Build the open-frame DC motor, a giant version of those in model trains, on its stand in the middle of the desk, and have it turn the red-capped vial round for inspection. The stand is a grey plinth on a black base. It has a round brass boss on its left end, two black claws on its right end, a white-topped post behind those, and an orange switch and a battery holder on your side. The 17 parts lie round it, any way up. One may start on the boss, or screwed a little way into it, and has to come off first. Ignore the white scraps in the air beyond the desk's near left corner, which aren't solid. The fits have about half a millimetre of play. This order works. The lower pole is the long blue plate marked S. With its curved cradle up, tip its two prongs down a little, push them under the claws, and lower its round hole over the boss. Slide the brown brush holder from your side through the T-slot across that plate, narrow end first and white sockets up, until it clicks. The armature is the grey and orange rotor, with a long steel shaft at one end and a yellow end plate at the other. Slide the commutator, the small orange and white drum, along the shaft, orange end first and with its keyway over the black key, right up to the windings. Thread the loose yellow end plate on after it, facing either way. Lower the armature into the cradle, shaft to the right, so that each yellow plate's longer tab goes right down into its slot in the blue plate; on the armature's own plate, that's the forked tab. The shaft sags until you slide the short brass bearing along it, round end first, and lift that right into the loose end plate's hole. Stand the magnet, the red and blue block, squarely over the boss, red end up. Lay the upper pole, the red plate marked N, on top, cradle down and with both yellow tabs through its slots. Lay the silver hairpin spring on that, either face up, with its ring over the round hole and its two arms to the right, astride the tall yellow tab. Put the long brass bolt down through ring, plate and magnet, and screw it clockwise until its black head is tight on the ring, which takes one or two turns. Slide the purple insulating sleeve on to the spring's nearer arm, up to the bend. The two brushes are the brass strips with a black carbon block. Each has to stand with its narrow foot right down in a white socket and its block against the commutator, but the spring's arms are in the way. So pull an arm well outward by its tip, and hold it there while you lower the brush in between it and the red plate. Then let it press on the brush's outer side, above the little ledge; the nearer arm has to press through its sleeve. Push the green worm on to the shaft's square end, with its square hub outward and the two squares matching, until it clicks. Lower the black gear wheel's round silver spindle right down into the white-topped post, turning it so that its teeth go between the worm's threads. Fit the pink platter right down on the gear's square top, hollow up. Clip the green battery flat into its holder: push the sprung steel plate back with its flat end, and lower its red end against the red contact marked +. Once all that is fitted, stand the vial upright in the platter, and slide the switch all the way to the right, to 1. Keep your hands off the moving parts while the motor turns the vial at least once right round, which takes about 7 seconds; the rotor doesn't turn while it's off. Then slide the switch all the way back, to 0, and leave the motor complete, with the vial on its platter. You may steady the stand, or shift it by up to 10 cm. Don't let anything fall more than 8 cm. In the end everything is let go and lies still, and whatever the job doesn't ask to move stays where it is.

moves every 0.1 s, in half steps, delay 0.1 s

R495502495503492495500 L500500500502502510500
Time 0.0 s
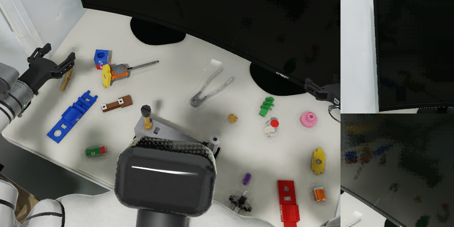C564 R589686356489559580599501514062e574673260 L433686379540527588591499459062e424677261

R489502488504484491500 L502500500502506518500
R463512459508470482500 L507500494504514540500e453486491
R441518433513458475500 L511502492506520560500e439480490
R423528414516458476500e464510393 L506502489507524572500
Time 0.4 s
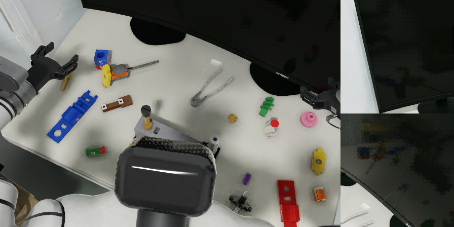C564 R582687348479555581592484535062e571674251 L436686378540535585584524451062e418675261

R415530405516458476500e451502383 L511504485508530576500
R416530401517462476500 L523502483507536574493
R417528403520462477500 L525502483505538573493
R413528404520462479500e422478410 L527500482505542573493
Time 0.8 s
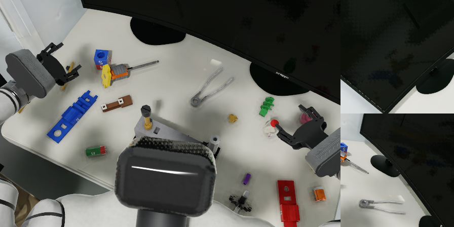C564 R564693329464550579571460558062e559674232 L440687375536552577546562437057e408670265

R415526403522462479500e427468413 L527498480505544573500
R429524413524466479500 L528498480504546569495
R435522424525468481500 L528498480504550567500
R458512454520476488500e484476461 L528496480503554565495
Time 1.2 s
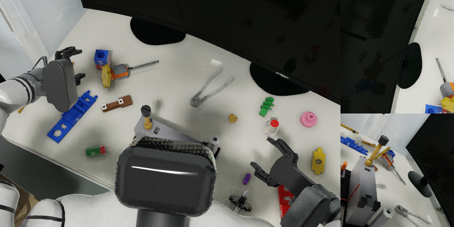C564 R548698311451543575543437564062e548670220 L447688370532567567489573432051e398662279

R479504476513484493500e513478465 L530496479503556563500
R498504488505494495500 L534494479502558559495
R499502496 L534494479499560555500
Re518484478 L534494479499562553495
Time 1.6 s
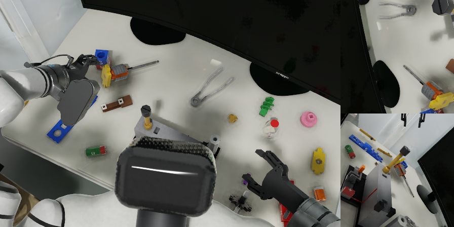C564 R545698309447541574537432563062e548667214 L454688364526580554434556449046e394650297

Re524480470 L536494478498564551500
R505502495 L538494478496566548495
L538494478495566544500
L540494477494568540495
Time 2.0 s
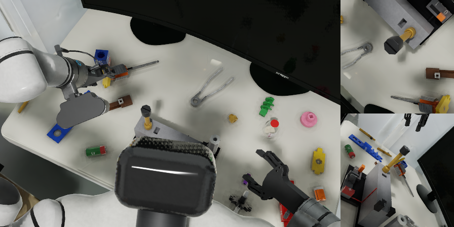C564 R545698308447541575537432563062e550664211 L462688359519589540404525489041e400637314

Re529476472 L542496475492570539500
Re534472466 L542496475491572535500
R503504495 L544496475488572531500
L545500472485572528500
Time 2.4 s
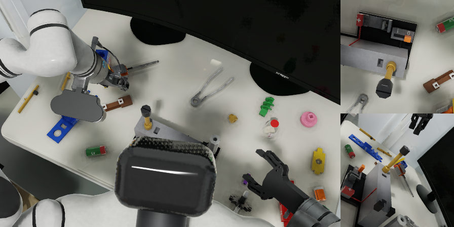C564 R546698308447541574537432563062e553662208 L470688354512596525408501540038e411627324

Re523482483 L547500472485574526500
Re526478478 L545502470484576522500
L545504470481576518500
L541508471481570516500
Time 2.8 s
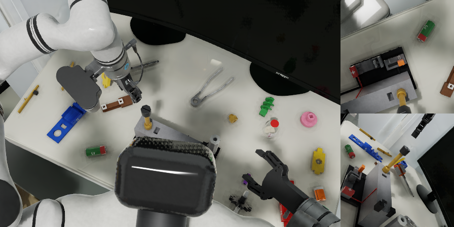C564 R545698309447541575537432563062e555660206 L478689348504600509445495583038e425622330

L539510471482564512500
Re520486488 L532516477489538506500
Re520486488 L525520483496512503500
L514514491
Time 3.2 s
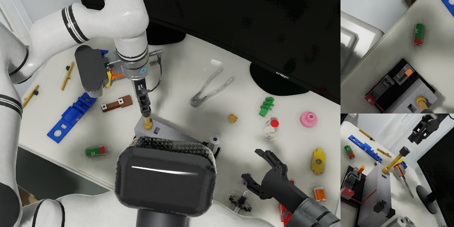C564 R545698309447541575537432563062e556659205 L484692344500600500471500596038e434621331

L505506497
hold
hold
hold
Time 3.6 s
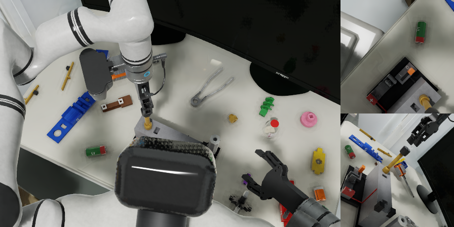C564 R545698309447541575537432563062e557658205 L485692344500600500471500596038e435622331

hold
hold
hold
L502514498
L502526498
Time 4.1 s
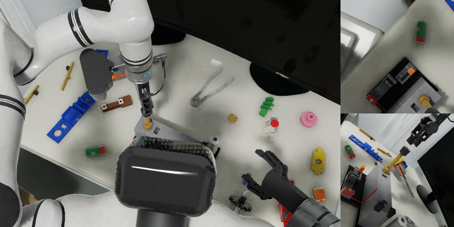C564 R545698309447541575537432563062e557658205 L485693344500600500471500596038e435623331

L502528498
L500522500
L500518500
L500516498
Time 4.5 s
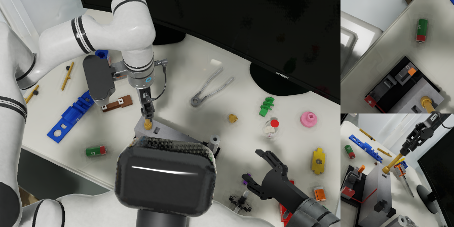C564 R545698309447541575537432563062e557658205 L485698344500600500471500596038e435625331

L500516498
L500516500
L500516500
L500512500
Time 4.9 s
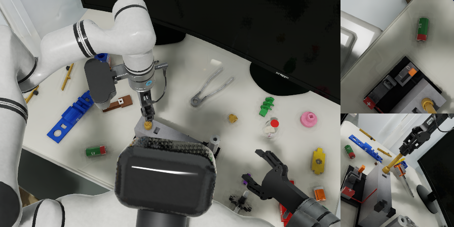C564 R545698309447541575537432563062e557658205 L485701344500600500471500596038e435627331

L498506498
hold
hold
hold
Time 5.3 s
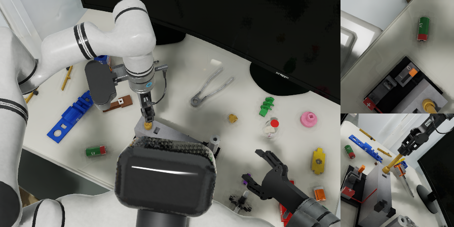C564 R545698309447541575537432563062e557658205 L485702343500600500471500596038e435628331

hold
L498500500500498500462
L500500500500498500462
L500500502500500500475
L500500502500500500476
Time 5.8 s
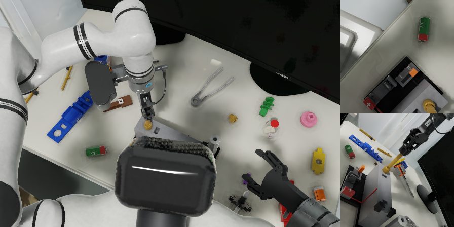C564 R545698309447541575537432563062e557658205 L485702343500600500471500596024e435628331

L500500502500498500476
L500500500500498500476
hold
hold
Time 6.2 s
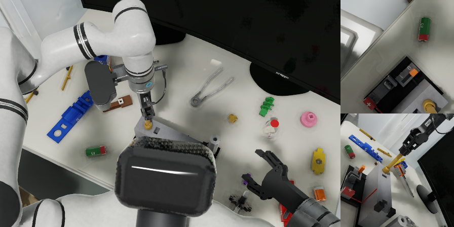C564 R545698309447541575537432563062e557658205 L485702343500600500470500595024e435628330

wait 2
L500498500500456500490
L500498500500412500490
L500500500500402500490
L500500500500402500490
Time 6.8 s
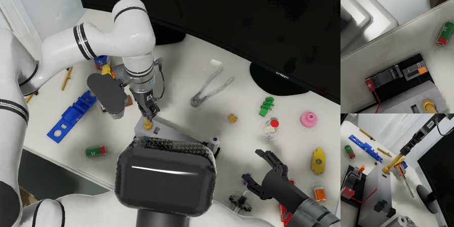C564 R545698309447541575537432563062e557658205 L485701344500600500426500568024e435629330

L500500500500400500490
L500500500500402500490
L500500500500402500490
L500500500500400500490
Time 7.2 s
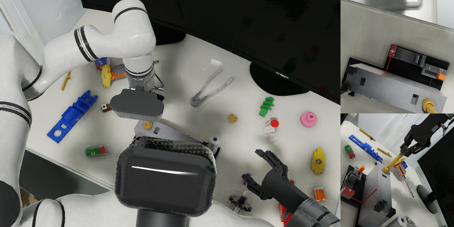C564 R545698309447541575537432563062e557658205 L485701344500600500400500497024e436632329

L500500500500400500490
L500500500500402500490
L500500498500402500490
L500500498500400500490
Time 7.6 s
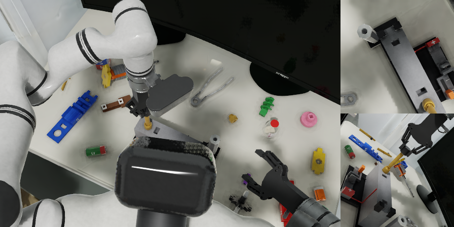C564 R545698309447541575537432563062e557658205 L485701344500600500430500429024e438635329

L500502500500400500490e502500500
L500502500500400500490e500496502
L500498500500402500490
L500498500500402500490
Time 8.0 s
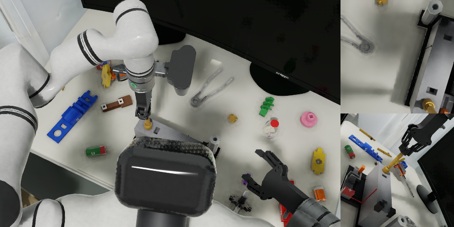C564 R545698309447541575537432563062e557658205 L485701344500600500499500400024e439637328

L500500500500400500490
L500502500500400500490
L500502500500400500490e500500500
L500500500500400500490e496496503
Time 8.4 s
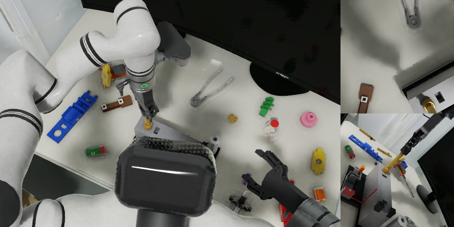C564 R545698309447541575537432563062e557658205 L485701343500600500569500428024e441639327

L500498500500400498490
L500500500500400500490
L500500500500400500490
L500500500500400500490e500502500
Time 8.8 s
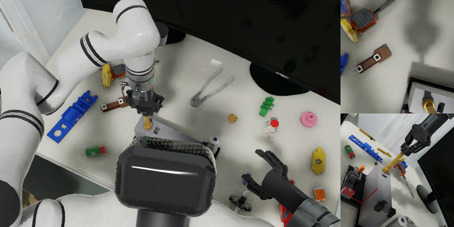C564 R545698309447541575537432563062e557658205 L485701344500600500600500497024e442640327

L500500500500400500490e496498501
L500498500500402500490
L500500500500402500490
L500502500500400500490
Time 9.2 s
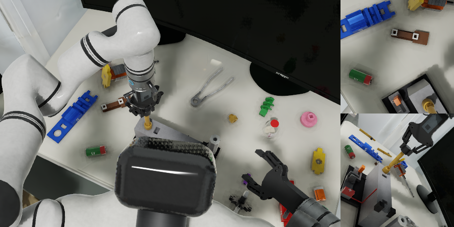C564 R545698309447541575537432563062e557658205 L485700344500600500574500567024e443641326

L500500500500400500490e500502498
L500500500500400500490e496498501
L500500500500446500490
L500500500500488500490
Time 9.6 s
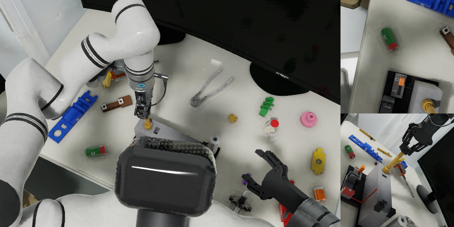C564 R545698309447541575537432563062e557658205 L485700344500600500521500598024e444643325

hold
hold
L500500500500500500514
L500500500500500500510
L500500500500500498509
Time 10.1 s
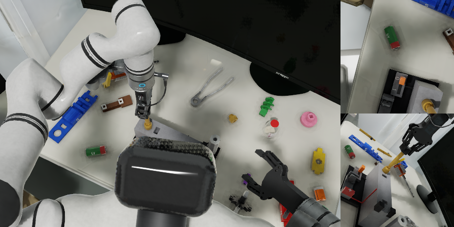C564 R545698309447541575537432563062e557658205 L485700344499600500520500598033e444643325

hold
hold
hold
hold
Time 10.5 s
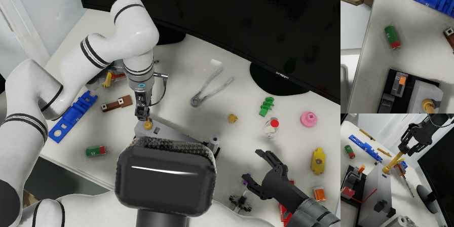C564 R545698309447541575537432563062e557658205 L485700344500600500520500598033e443643325

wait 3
L500500500499500496500
L502500500498500492500
L500500498496500480500
L500500498493500469500e423510494
L494502501491498465500e407512487
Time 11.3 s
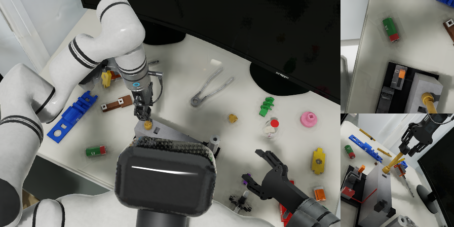C564 R545698309447541575537432563062e557658205 L486700343514599497521500598033e436646323

L495498503492498461500
L496498501492498461500
L496502499490498461500
L498500498490496459500
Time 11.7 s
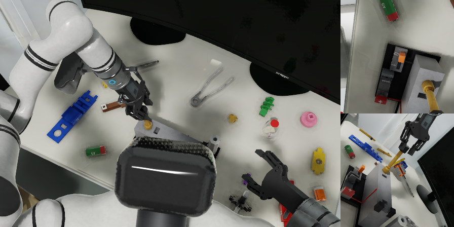C564 R545698309447541575537432563062e557658205 L486700343542591491522499597033e422651318

L496502499490496461500
L497502496490498463500
L500500498491498465500
L501500496493498475500
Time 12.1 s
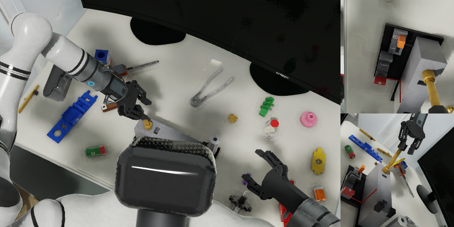C564 R545698309447541575537432563062e557658205 L486699343564576487522499598033e415656311

L502500498495498485500
L504498497496498493500
hold
hold
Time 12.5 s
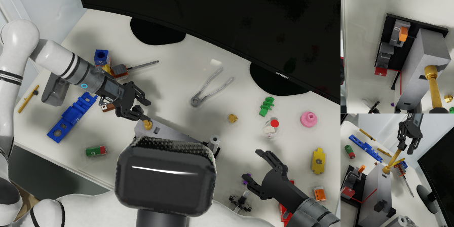C564 R545698309447541575537432563062e557658205 L486700343569571486520500598033e414658308

hold
hold
L500500500500500500466
L500500500500500500466
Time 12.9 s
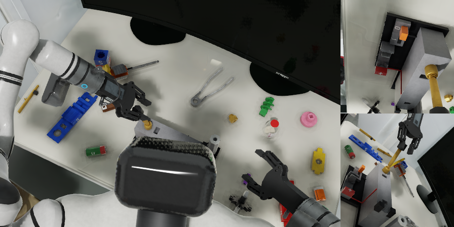C564 R545698309447541575537432563062e557658205 L486699343569571486520500598024e414658308

L500500500500500500477
L500500500500500500477
L500500502500500500476
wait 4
L500500500500500500514
L500500500500500500512
L500500500500500500510
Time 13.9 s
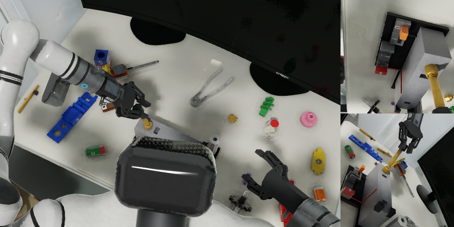C564 R545698309447541575537432563062e557658205 L486699343569571486520500598033e414658308

hold
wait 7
L498500500500500498500
L496500501499500494500
L492502502498500490500
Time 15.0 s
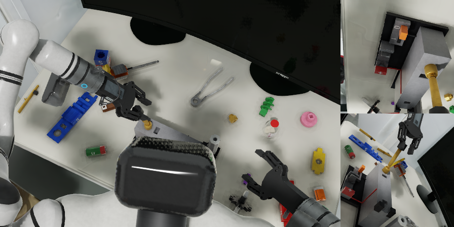C564 R545698309447541575537432563062e557658205 L486699343570569485521500598034e414658308

L488502502497500486500
L486502503497498484500
L486502503497498484500
L486502501495500485500
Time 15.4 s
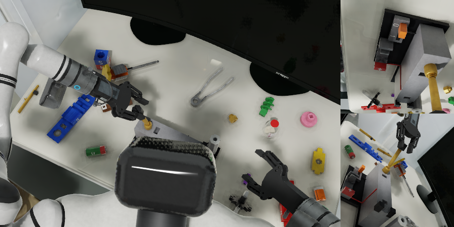C564 R545698309447541575537432563062e557658205 L484700344577561484521499598034e413659307

L486500503495500485500
L491500504498498488500
L495498503498498492500
hold
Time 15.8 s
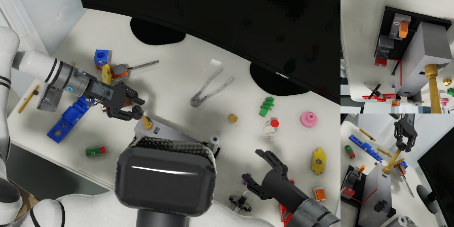C564 R545698309447541575537432563062e557658205 L482700344582554483520500598034e412659307

hold
hold
hold
L500500500500500500465
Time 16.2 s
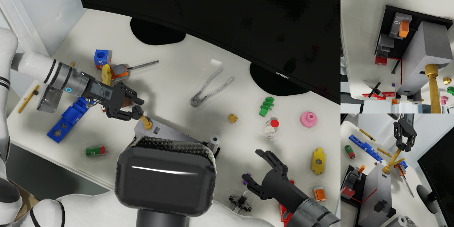C564 R545698309447541575537432563062e557658205 L482700344583554483520500598034e412659307

L500500500500500500465
L500502500500500500476
L500502500500500500476
L500500500500500500476
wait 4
L508498498502500512490
L518496496504500522490
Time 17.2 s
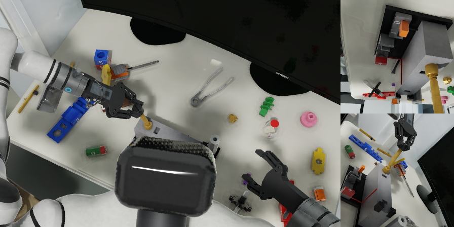C564 R545698309447541575537432563062e557658205 L482699344581556483520501598024e412659307

L517490494506502521490
L517486494504502520490
L511472496502502512490
L505458497
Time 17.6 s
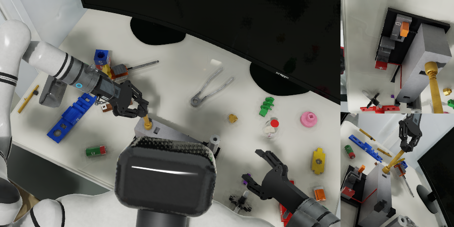C564 R545698309447541575537432563062e557658205 L485696343573567485520501598024e413658308

L500472500
L502490500
hold
hold
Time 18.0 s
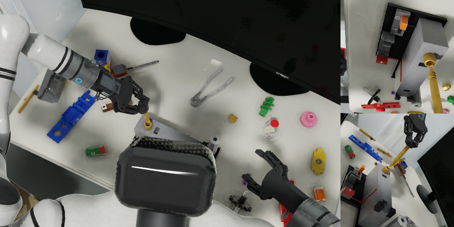C564 R545698309447541575537432563062e557658205 L485693343572567485520501598024e413657309

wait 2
L500500498508506500490
L498500498516512499490
L490512500535522499490
L482522504551532498490
L475530505559538498490
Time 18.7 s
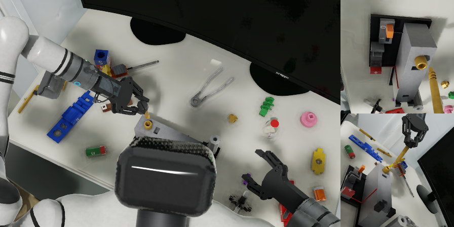C564 R545698309447541575537432563062e557658205 L484695343571570490537476590024e411658306

L470536504561540500490
L466542503562542503490
L464546503562542503490
L460546506562542505490
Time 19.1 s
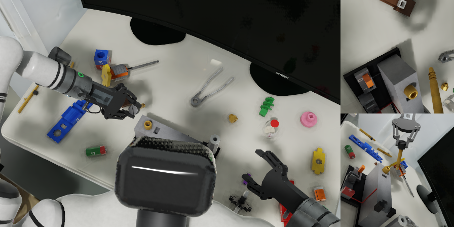C564 R545698309447541575537432563062e557658205 L477702345569573501562441552024e407661298

L458548505561542508490
L458548505560544512490
L458552505560544512490
L457552507560544514490
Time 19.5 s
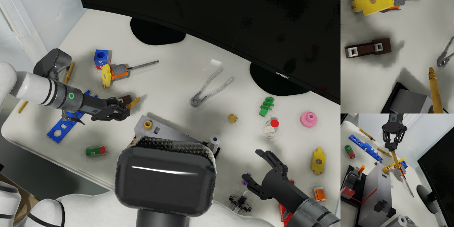C564 R545698309447541575537432563062e557658205 L469712346565575512576435497024e403664287

L454554505557542517490
L454552505557544519490
L454554505557544521490
L454558505554544524490
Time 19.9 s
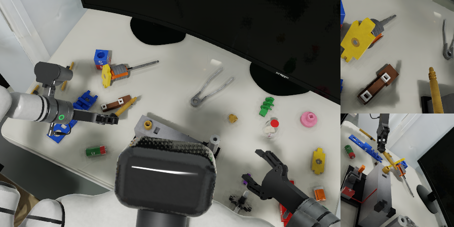C564 R545698309447541575537432563062e557658205 L460723348561576524573459445024e401666277

L454558505554544525490
L458558505548540525490
L462560502541534522490
L474548503523518512490
